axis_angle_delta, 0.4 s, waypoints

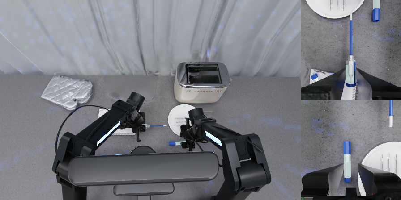R 303 -171 52, 7 29 -95, 100 -4 6, 31. L 366 8 105, 5 -28 -96, -100 1 -6, 18. Camera 70 -19 929, 47 -1 -89, -6 -100 -2

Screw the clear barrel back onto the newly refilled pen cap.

right position: -0.6 -0.2 -3.7; rotation: 0.27 0.93 0.24 3.5; gripper: 3.2
left position: 0.0 0.0 0.0; gripper: 0.0
